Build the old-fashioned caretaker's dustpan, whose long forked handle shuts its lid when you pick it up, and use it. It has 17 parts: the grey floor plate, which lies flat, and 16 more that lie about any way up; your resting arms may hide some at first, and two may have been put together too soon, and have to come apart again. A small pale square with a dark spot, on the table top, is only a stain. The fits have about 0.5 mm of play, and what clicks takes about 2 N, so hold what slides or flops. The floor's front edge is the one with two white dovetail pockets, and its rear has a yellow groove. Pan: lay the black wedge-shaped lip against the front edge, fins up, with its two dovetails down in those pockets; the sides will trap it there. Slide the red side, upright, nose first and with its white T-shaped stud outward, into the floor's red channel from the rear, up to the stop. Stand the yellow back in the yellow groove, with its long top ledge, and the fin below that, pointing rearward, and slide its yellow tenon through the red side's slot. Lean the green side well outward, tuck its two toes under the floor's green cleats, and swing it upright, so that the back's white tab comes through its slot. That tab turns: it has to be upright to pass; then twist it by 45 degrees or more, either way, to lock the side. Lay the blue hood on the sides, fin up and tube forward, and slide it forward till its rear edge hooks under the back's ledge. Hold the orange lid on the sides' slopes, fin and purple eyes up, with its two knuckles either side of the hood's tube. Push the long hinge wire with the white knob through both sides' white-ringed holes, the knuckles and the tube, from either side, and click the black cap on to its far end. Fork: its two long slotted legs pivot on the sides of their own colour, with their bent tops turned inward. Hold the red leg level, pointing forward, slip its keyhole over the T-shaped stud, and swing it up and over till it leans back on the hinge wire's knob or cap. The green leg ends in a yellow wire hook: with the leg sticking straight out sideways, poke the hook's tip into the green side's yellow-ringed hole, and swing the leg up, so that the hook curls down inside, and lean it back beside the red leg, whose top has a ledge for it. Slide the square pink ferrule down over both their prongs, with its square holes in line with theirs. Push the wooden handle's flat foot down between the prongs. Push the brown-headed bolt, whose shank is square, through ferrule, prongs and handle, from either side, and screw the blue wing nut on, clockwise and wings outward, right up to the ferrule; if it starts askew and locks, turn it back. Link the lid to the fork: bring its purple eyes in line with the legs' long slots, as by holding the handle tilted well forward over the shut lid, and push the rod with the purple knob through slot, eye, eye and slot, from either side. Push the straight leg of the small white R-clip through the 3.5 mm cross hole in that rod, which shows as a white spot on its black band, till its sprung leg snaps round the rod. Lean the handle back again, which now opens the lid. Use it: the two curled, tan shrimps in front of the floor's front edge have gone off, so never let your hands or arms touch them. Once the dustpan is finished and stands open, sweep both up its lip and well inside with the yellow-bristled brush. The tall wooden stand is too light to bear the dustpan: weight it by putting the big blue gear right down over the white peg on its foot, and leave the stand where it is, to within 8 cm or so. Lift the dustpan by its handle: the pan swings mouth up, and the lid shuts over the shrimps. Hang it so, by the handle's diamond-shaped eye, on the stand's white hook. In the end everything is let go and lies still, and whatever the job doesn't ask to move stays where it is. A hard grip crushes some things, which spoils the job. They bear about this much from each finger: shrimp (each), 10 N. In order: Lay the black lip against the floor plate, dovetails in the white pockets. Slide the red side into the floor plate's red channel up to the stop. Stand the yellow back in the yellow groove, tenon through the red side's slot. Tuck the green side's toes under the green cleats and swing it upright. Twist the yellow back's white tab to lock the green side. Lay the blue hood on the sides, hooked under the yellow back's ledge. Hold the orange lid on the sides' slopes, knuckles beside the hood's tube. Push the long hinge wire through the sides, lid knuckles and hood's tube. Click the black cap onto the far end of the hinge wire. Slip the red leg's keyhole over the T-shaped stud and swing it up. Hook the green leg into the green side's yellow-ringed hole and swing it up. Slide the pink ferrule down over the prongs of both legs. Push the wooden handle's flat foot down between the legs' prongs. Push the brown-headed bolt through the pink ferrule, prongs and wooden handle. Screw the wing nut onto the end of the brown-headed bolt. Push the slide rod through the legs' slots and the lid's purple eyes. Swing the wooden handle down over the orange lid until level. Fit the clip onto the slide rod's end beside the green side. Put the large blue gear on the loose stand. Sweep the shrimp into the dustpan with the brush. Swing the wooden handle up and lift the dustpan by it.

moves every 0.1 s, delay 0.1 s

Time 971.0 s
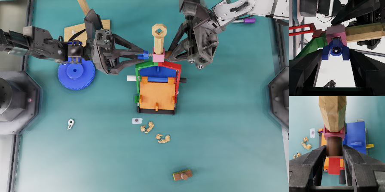C577 R511647313429568481505532595020 L492646313600498498498400509032

L503500499559499497490
L503500499559499497490
R498500498 L503500499559500498490
R498499498 L503500499559500498490
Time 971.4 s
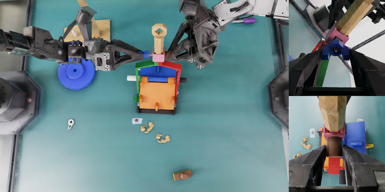C577 R511647313429568481505532595020 L492646314600497496495430429032

R498500498 L503500499559500498490
R498499499 L502500500558499498490
R498499499 L503500499556499497490
R498499499 L503499499545500498490
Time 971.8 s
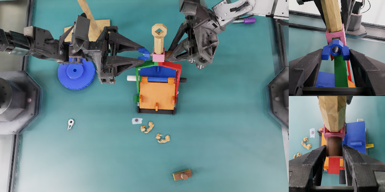C577 R511647313429568481505532595020 L492645314600498495495490401032

R498499499 L502499499535500498490
L502499499520500499490
R498500498 L502499499507500500490
L502499499
